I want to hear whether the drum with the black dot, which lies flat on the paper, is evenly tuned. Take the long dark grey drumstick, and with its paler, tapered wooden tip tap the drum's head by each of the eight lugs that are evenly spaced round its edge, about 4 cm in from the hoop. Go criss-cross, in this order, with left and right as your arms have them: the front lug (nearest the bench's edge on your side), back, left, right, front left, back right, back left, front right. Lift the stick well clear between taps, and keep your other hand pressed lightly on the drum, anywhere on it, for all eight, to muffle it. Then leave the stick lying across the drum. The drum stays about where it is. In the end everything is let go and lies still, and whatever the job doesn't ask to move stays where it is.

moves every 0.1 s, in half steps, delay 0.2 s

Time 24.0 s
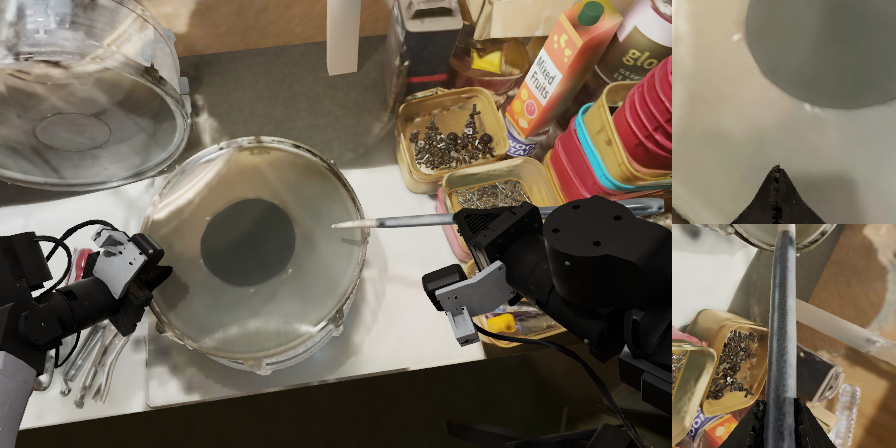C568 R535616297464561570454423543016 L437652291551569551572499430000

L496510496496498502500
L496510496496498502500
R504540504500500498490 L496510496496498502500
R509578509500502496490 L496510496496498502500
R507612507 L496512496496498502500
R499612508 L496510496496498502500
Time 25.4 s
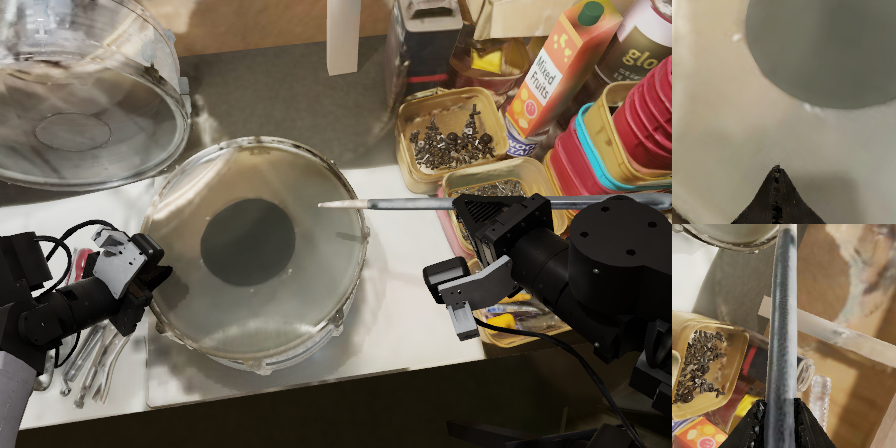C568 R530608297457551574459415534016 L437652291551569551572499430000

R324538449490468497490 L496510496496498502500
R327534456494472503490 L496510496496498502500
R360534469495480506490 L496510496496498502500
R389536480497486508490 L496510496496498502500
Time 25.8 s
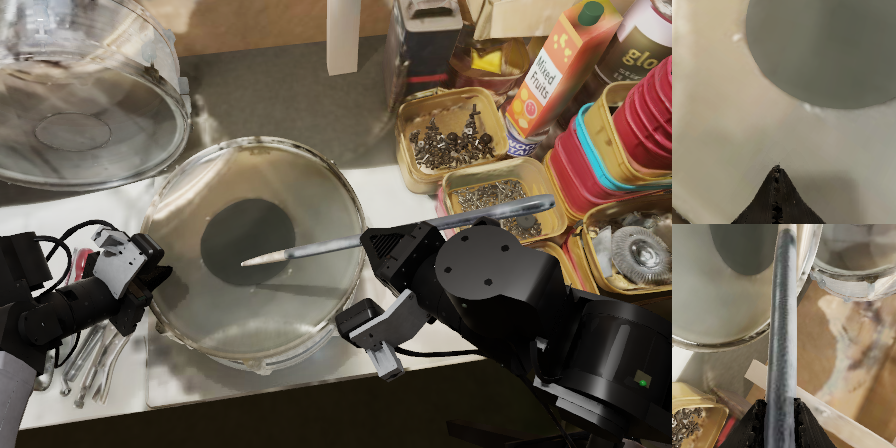C568 R504613288444557561449419529016 L437652291551569551572499430000

R430560492499494506490 L496510496496498502500
R454582498500496502490 L496512496496498502500
R470614499 L496512496496498502500
R476628500 L496510496496498502500
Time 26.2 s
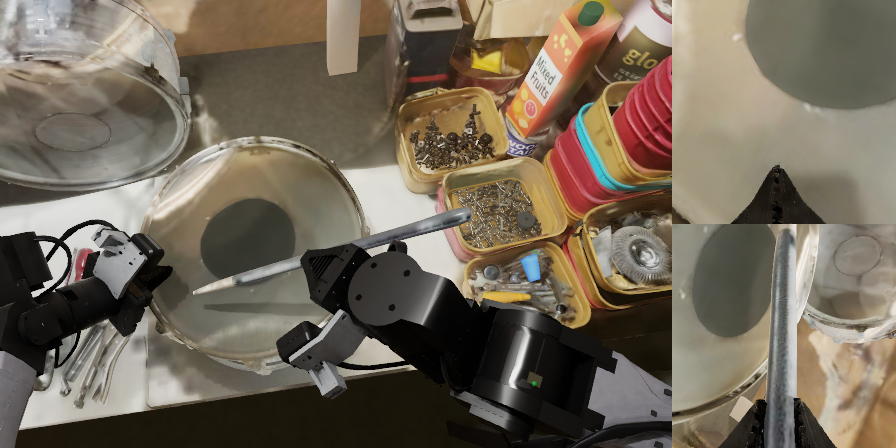C568 R489621285439556556448418524016 L437652291551569551572499430000

R476546498 L496510496496498502500
R480472496498498500490 L496510496496498502500
R502432504496502498490 L496510496496498502500
R519406514496506500490 L496510496496498502500
